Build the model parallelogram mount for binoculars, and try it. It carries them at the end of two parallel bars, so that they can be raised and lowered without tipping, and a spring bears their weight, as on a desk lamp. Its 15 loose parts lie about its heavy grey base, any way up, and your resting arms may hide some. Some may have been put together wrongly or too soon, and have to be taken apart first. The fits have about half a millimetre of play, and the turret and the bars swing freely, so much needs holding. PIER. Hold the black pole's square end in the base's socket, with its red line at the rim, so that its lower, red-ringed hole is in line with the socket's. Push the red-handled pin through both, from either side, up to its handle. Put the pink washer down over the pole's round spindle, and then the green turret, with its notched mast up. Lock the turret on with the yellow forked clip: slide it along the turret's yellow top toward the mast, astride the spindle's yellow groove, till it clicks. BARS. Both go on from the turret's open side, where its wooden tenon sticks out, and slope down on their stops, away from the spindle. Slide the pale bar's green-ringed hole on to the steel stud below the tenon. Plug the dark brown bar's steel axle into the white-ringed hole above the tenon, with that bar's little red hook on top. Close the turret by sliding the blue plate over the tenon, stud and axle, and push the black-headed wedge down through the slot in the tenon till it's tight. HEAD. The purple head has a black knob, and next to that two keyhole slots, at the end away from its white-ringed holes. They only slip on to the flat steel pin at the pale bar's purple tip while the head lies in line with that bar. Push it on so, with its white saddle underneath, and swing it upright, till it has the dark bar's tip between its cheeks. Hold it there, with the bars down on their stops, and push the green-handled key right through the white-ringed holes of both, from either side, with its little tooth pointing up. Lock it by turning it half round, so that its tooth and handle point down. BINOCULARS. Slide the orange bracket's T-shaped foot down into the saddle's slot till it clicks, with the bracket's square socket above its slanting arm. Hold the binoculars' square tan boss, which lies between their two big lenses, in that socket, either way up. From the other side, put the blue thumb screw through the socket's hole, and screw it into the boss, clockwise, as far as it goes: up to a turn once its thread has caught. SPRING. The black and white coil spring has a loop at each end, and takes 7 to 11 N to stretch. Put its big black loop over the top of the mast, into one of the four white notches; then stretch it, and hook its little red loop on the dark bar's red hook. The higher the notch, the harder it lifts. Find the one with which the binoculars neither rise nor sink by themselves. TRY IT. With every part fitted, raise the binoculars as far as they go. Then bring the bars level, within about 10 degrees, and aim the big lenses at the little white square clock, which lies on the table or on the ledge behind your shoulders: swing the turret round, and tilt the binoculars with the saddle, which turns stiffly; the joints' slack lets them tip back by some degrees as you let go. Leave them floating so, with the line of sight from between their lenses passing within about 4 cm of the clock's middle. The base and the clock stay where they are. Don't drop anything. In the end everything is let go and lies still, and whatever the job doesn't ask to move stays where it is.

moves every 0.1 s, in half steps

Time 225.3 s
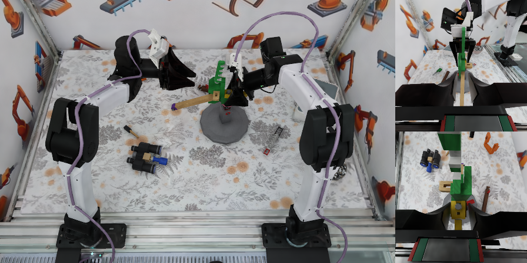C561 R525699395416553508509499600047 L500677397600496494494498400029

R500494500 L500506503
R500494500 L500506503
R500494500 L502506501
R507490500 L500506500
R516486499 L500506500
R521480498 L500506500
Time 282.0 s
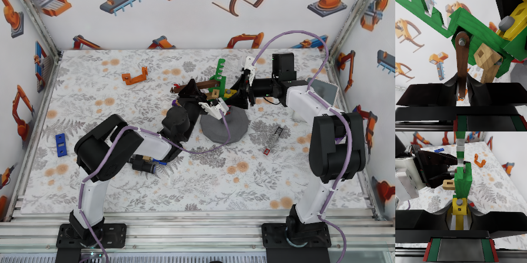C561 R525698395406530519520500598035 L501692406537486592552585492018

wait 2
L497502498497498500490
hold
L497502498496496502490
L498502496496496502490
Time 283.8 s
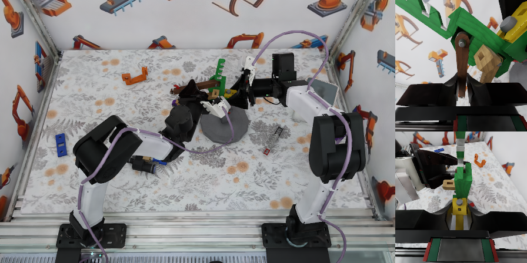C561 R525698395406530519520500598035 L501692405533490594552585491018

hold
hold
L498500499500500500506
hold
hold
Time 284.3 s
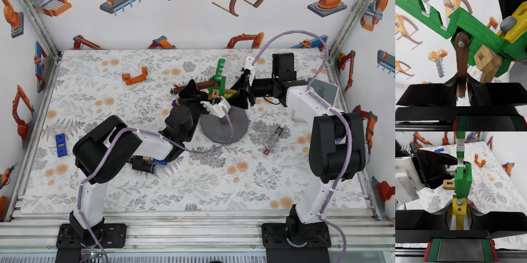C561 R525698395406530519520500598035 L501692405533491594552585491018

hold
hold
L498500499500500500509
hold
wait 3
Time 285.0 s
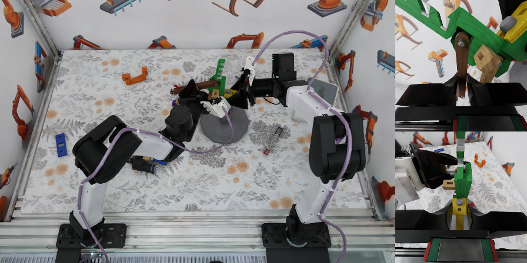C561 R525698395406530519520500598035 L501692405533491594552585490018

L498500499500500500514
hold
L504492498504502498496
L516476499509506494488
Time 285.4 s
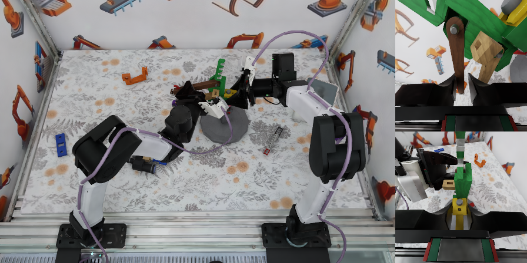C561 R525698395406530519520500598035 L498695406529494596550586490024

L518476498509508494492
L519484497505510496500
L519484497505508496500
L518484498505508496500
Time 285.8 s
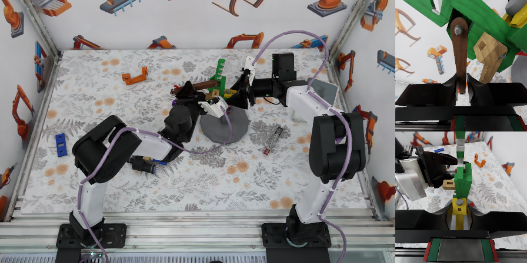C561 R525698395406530519520500598035 L498695406529493596551586491020

L516484499505508496500
L513486499505506496500
L510488500504504498500
L504490501
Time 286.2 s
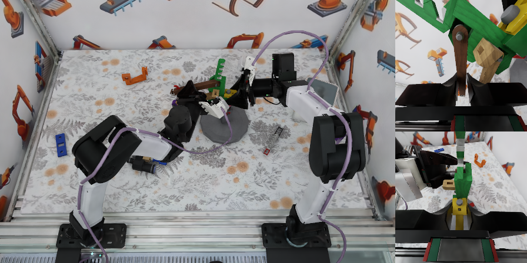C561 R525698395406530519520500598035 L499694405532492594551585490020

L502492501
L499494502501498498506
L499496502501498498506
hold
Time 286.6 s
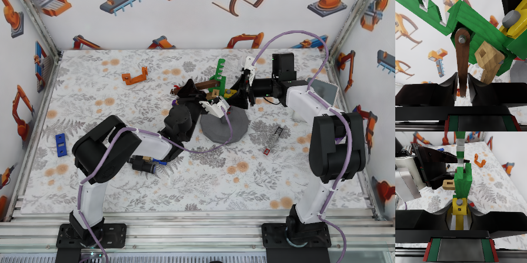C561 R525698395406530519520500598035 L500693406532491594552585491025

hold
hold
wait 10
L498502499499498502510
L498502499499498502510
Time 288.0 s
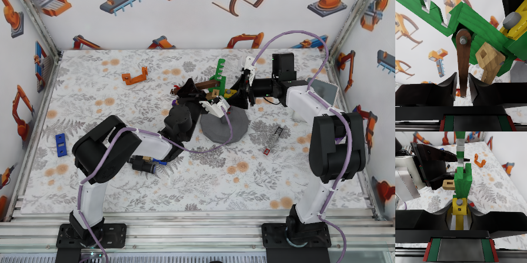C561 R525698395406530519520500598035 L500692405532490594552585491032

L500502500499500502506
hold
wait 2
L499502502499500502508
L499502502499500502508
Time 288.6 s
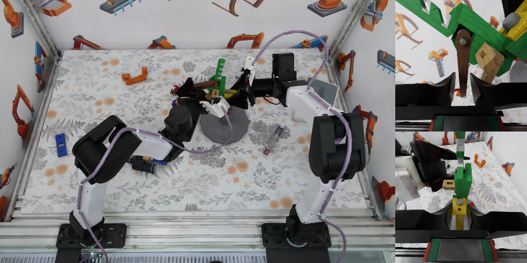C561 R525698395406530519520500598035 L500692405532490594552585491040

L499502502499500502506
hold
hold
hold
hold
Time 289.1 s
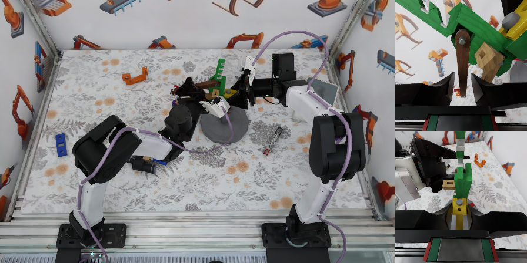C561 R525698395406530519520500598035 L500693405532491594551585491043

hold
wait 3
L497500491
L494500481
L489502473
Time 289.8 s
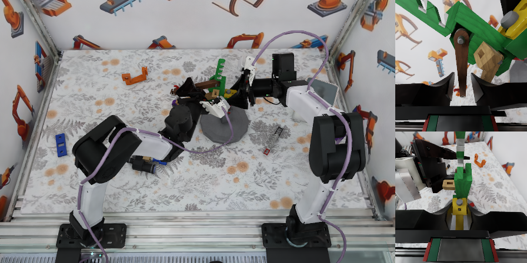C561 R525698395406530519520500598035 L500693405532492594551586490043

L485502462
L483498459
L481492457503498495500
L476488451506498495500
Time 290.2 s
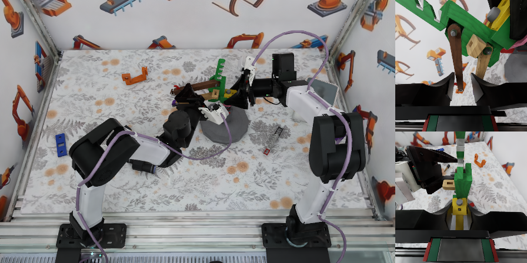C561 R525698395406530519520500598035 L499695400533494594549586488043

L472490442506496495500
L448496449495490494512
L424500462484482491512
L421502477481478492508
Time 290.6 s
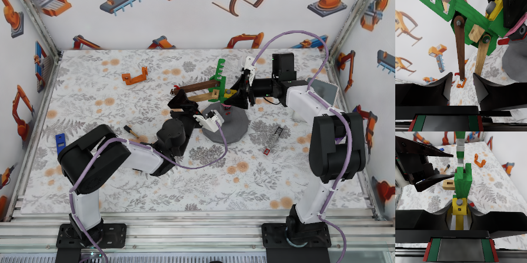C561 R525698395406530519520500598035 L493694393531496595550586488055

L412520483472476491500
L403546486463472494500
L410556486463476496500
L408556485461474493500
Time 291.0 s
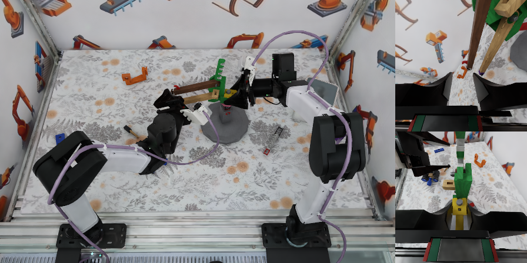C561 R525698395406530519520500598035 L483693392522504598554583484055

L406560481460474491500
L416556480464476492500
L410556479464474489500
L407560476460472487500
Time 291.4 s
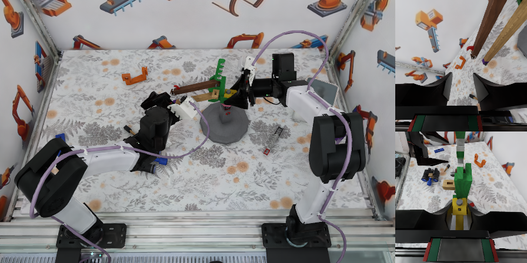C561 R525698395406530519520500598035 L473696392512517598560577479055

L417556476465476490500
L413552474465474488500
L413552474463474484500
L426544477469476485500
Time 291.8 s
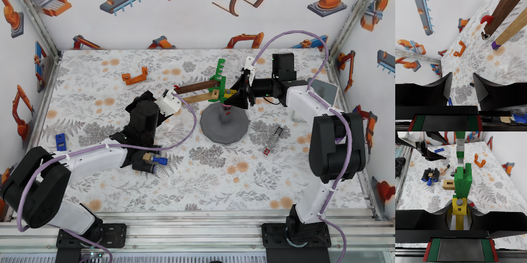C561 R525698395406530519520500598035 L457701390499533594567570476055

L426538477470476479500
L430534478470476477500
L441524483474480477500
L438520481477478474500
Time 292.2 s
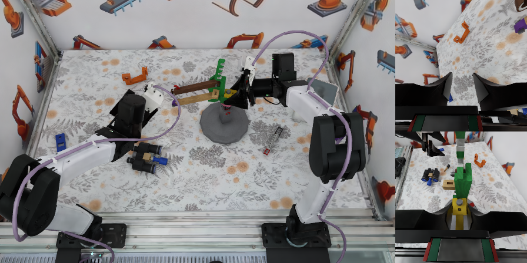C561 R525698395406530519520500598035 L446704388490544589574563477055

L436524477475478473500
L444524478478480475500
L440522478477478474500
L440524475476476471500
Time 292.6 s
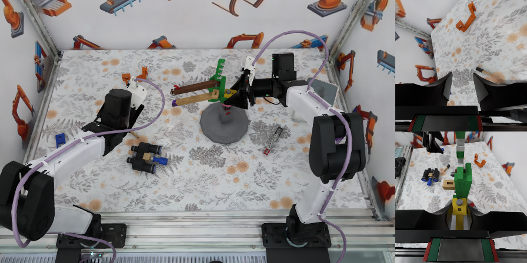C561 R525698395406530519520500598035 L434707386484555582583552481055

L447520478479480473500
L443520473481476472500
L443522470480476469500
L450518475482478473500
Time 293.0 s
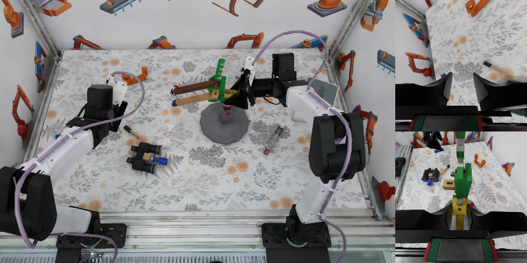C561 R525698395406530519520500598035 L424709384481563575590543487055

L446518472483476471500
L446520469483476469500
L453518472485480472500
L447520471485476470500
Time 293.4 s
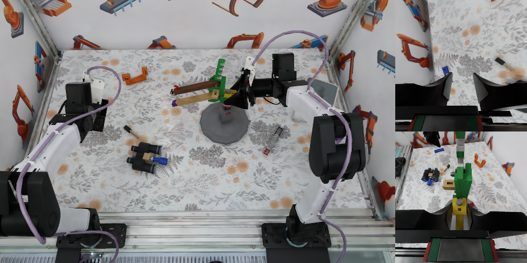C561 R525698395406530519520500598035 L411711380477571566595531499055

L450524467484476467500
L456524472486480471500
L452532467485478470500
L455540464481478467500
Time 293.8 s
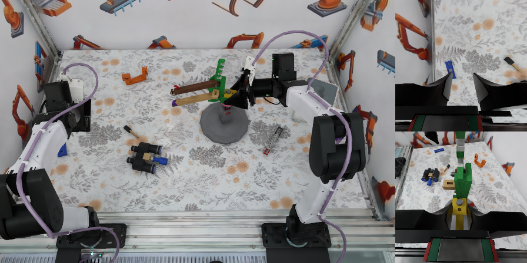C561 R525698395406530519520500598035 L401712377477576561597521510055

L460542467483478469500
L458546463483478469500
L468546463485480470500
L466544464485480470500
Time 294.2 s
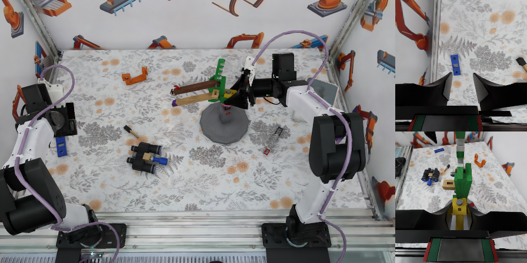C561 R525698395406530519520500598035 L392715372478581554597513520055

L477538470487484474500
L490538476490490476500
L498538479492492480500
L499538480493494483500
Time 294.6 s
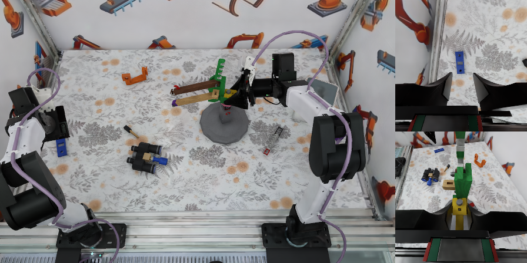C561 R525698395406530519520500598035 L386718369480584550596507527055

L501538481491494484500
L504540481491496484500
L504540481493496485500
L504540481493496485500
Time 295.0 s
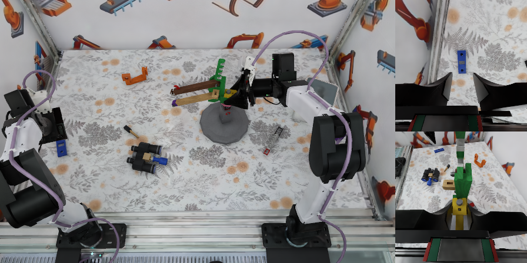C561 R525698395406530519520500598035 L384719368480585549595504530055

L502542480493496485500
L507542483492498487500
L511540484494500488500
L515536486494500488500
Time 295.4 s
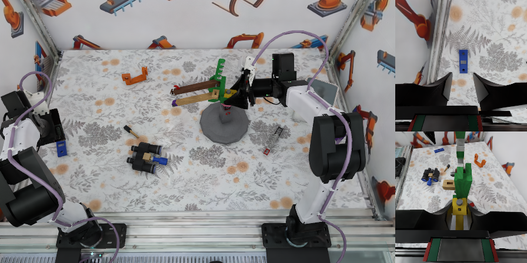C561 R525698395406530519520500598035 L383720367481585549595503532055

L514534488494500491500
L514534488494500491500
L515534486492500490500
L514530488494500491500
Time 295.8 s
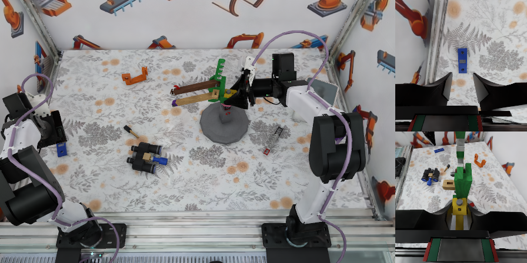C561 R525698395406530519520500598035 L384723366483587547595501531055

L507518493497500493500
L504508498
L500500500
hold
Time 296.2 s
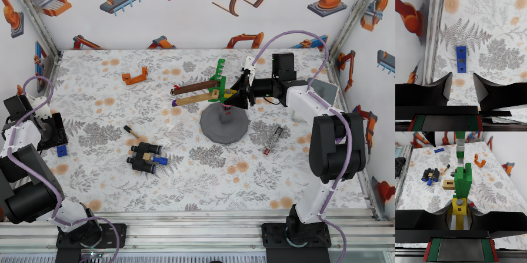C561 R525698395406530519520500598035 L384725365485587547595500531055

hold
hold
L494518508
L491534516
L492532514
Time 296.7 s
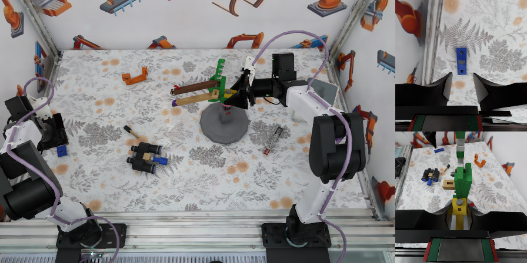C561 R525698395406530519520500598035 L384728366486588546595499531055

L491530516
L489522519
L488522521
L491520516
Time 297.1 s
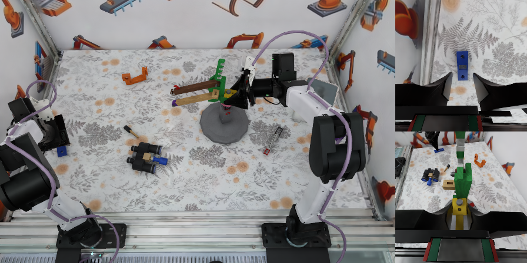C561 R525698395406530519520500598035 L383732368486588546595499531055

L492516514
L494514513
L498514510
L498514510
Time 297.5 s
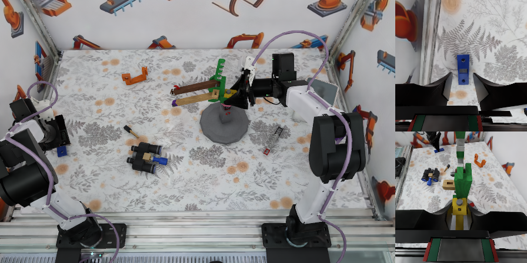C561 R525698395406530519520500598035 L382735370485587546595499531055

L499516509
L499516509
L500510507
L501504506
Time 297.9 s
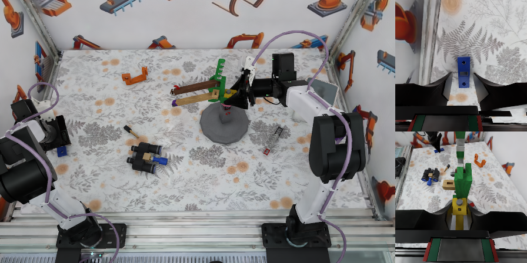C561 R525698395406530519520500598035 L381736371485587547595500532055

L502504504
L503504502
L503504502
L504504501
L504504501
L503504500
L503504500
L501504498
L501504498
L501504498
L501504498
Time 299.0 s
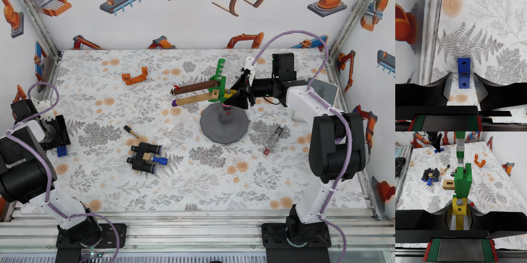C561 R525698395406530519520500598035 L381736371484587547595500532055

L501504498498500499460
L501504498498500499460
L505504496498500499460
L506502495497500498471
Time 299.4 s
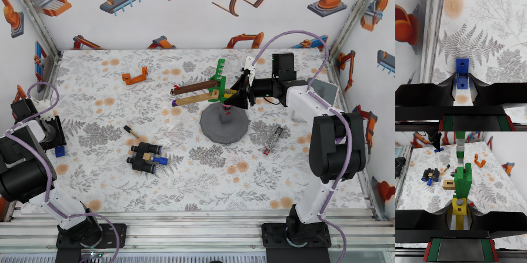C561 R525698395406530519520500598035 L380736372484586548595500532030

L506502495497500498471
L506502495497500498471
L506504495
L506502495
L506502495
L506502495
L506502495
L506502495
L506504495
L506504495
L506502495
L506502495
L506502495
L506502495
L506502495
L518492495497504498490
L528482495497506498490
L542478495497510498490
L554476496497514498490
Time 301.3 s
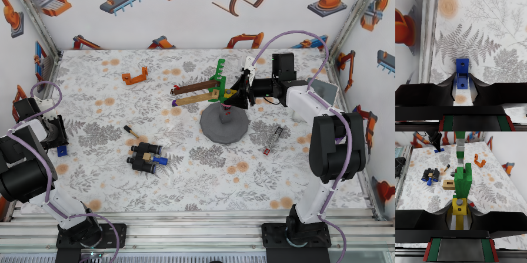C561 R525698395406530519520500598035 L383736372485587547596500529030

L558474494500516497490
L558474490501516498490
L556478490503514500490
L556482493503514500490
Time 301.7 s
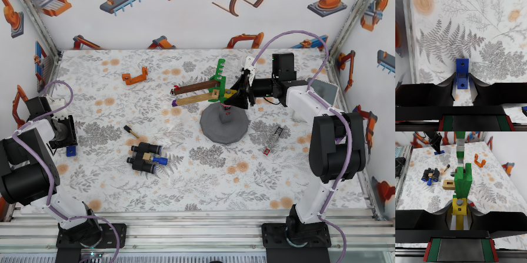C561 R525698395406530519520500598035 L392736372490588547598499521030

L548490497503514500490
L542500495504512501490
L531500495504508501490
L525500493503506500490
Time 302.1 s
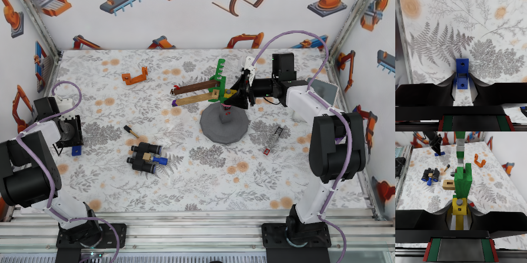C561 R525698395406530519520500598035 L396736373491587549599500517030

L519498491
L517500490500504497525
L515500489500504497525
L515500489500504497523
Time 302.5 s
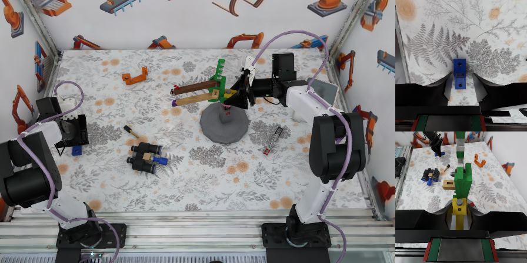C561 R525698395406530519520500598035 L398736374493586550599499515053

L505500486
L502500487
L502500487
L502500490
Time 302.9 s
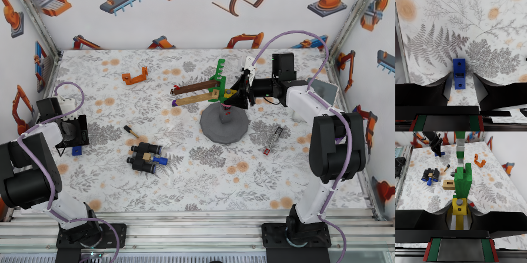C561 R525698395406530519520500598035 L398736373493586551599500515054

L502482490490500498500
L501464491482500497500
L500458493471500497500
L494454505468500497500
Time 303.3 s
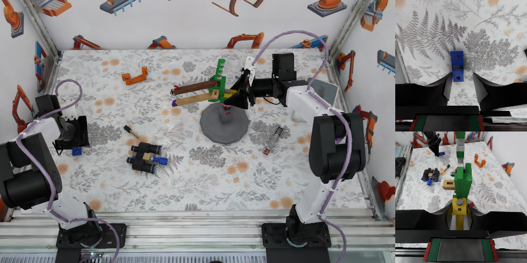C561 R525698395406530519520500598035 L400734370497591541599497514054

L489464516466502500500
L489482509460500501500
L489494502457500502500
L487496501456500503500
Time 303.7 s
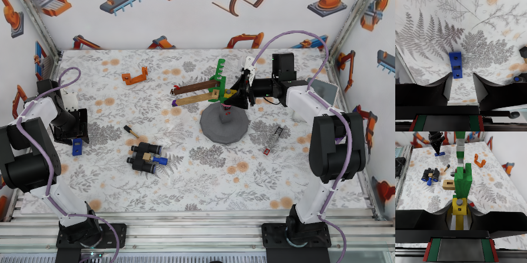C561 R525698395406530519520500598035 L400731371502598522599495513054

L484494501458500505500
L483496503458500505500
L484494501469500505500
L484494501481500506500
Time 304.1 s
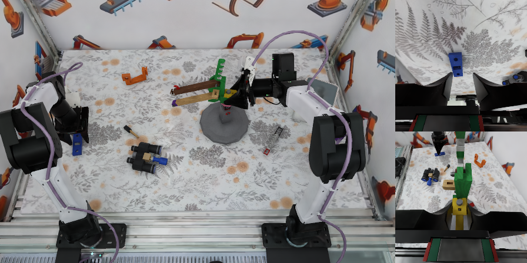C561 R525698395406530519520500598035 L400732371505600503599495513054

L486492500491500509500
L483492510498500510500
L483494517500500510500
L483494520502500511500
